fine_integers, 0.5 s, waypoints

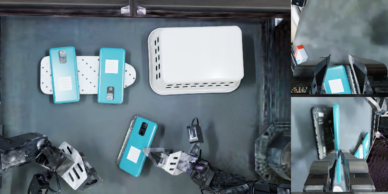R 23 -41 59, 29 78 -56, 21 52 83, 2. L -49 104 69, -52 -48 -71, 47 53 -71, 31. Camera 146 4 843, 3 -5 -100, 1 -100 5
2282,-4080,5918,4919,25942,13870,161,-4922,10421,6866,-9649,-24453,9831,3149

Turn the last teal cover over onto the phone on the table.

2401,-4055,5237,5091,26420,13061,3238,-4916,10418,6862,-9642,-24454,9853,3200
